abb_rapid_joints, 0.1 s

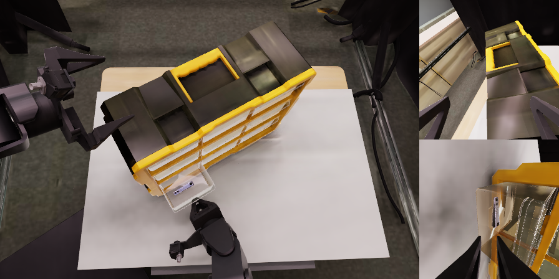R joints -71 29 89 -91 33 29 -25, 455 24 69, 7 76 -65, 4 65 76, 19. L joints 92 -55 -82 137 38 62 -81, 426 223 375, 94 1 -35, -11 -94 -31, 99. Camera 412 -41 776, 22 25 -94, 82 -58 4
T_ROB_R: MoveAbsJ [-71.3,28.9,89.4,-91.3,33.2,29.3,-24.9], vmax, fine, tool0;
T_ROB_R: g_MoveTo 19.1;
T_ROB_L: MoveAbsJ [92.4,-54.8,-81.6,137.3,37.7,62.4,-81.0], vmax, fine, tool0;
T_ROB_L: g_MoveTo 99.3;

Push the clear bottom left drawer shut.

T_ROB_R: MoveAbsJ [-71.2,22.7,88.8,-87.9,32.0,31.1,-23.0], vmax, fine, tool0;
T_ROB_R: g_MoveTo 20.4;
